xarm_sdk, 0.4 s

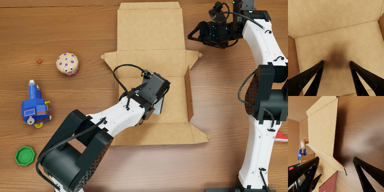R 536 -171 90, 26 64 -73, 13 -77 -63, 80. L 340 17 27, 45 -10 -89, -23 -97 -1, 59. Camera 23 42 902, 35 -1 -94, -3 -100 0
right.set_servo_cartesian([536.4, -171.0, 90.2, -139.2, -16.4, -4.1])
right.set_gripper_position(769)
left.set_servo_cartesian([339.8, 16.8, 26.8, -179.4, -27.2, -13.7])
left.set_gripper_position(569)

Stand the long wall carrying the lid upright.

right.set_servo_cartesian([554.6, -147.8, 77.9, -129.3, -21.0, -0.8])
right.set_gripper_position(773)
left.set_servo_cartesian([337.7, 15.9, 11.4, -179.5, -26.8, -13.2])
left.set_gripper_position(581)
